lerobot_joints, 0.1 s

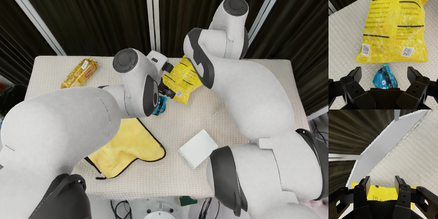R joints 14 58 -11 -64 13 134 -2, 817 -154 87, 23 3 -97, -65 -74 -17, 45. L joints -15 30 -4 -116 -25 163 -10, 635 33 88, 25 -25 -94, -52 -85 9, 82. Camera 252 -5 849, 37 2 -93, 8 -100 0
{"right_j1.pos": 14.0, "right_j2.pos": 57.7, "right_j3.pos": -11.1, "right_j4.pos": -64.4, "right_j5.pos": 12.5, "right_j6.pos": 134.3, "right_j7.pos": -1.7, "right_grip.pos": 53, "left_j1.pos": -14.5, "left_j2.pos": 29.9, "left_j3.pos": -4.2, "left_j4.pos": -115.9, "left_j5.pos": -25.1, "left_j6.pos": 162.6, "left_j7.pos": -9.8, "left_grip.pos": 96}

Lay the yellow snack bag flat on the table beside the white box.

{"right_j1.pos": 13.7, "right_j2.pos": 61.6, "right_j3.pos": -10.4, "right_j4.pos": -63.7, "right_j5.pos": 12.9, "right_j6.pos": 137.6, "right_j7.pos": -1.4, "right_grip.pos": 53, "left_j1.pos": -11.6, "left_j2.pos": 36.0, "left_j3.pos": -7.8, "left_j4.pos": -114.7, "left_j5.pos": -26.5, "left_j6.pos": 168.2, "left_j7.pos": -6.1, "left_grip.pos": 97}
